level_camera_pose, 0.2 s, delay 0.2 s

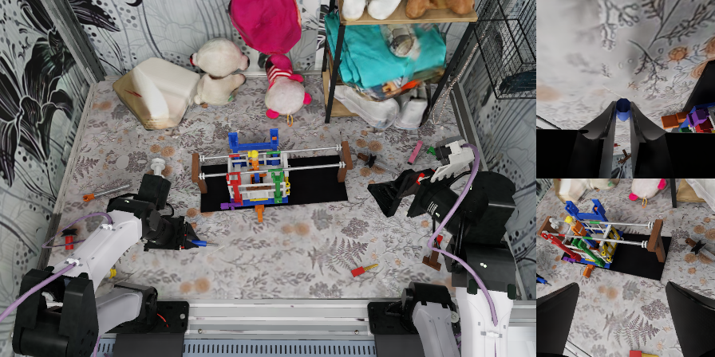R 220 681 368, -49 26 84, 86 34 39, 89. L -220 917 333, 17 98 12, 9 -13 99, 13. Camera 963, -3 87 49, 100 3 0
R555670342451526584586534539089 L445729333517598512509487599013

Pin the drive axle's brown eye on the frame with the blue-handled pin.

R562679349485551585572564474078 L441711337506582556558451565000
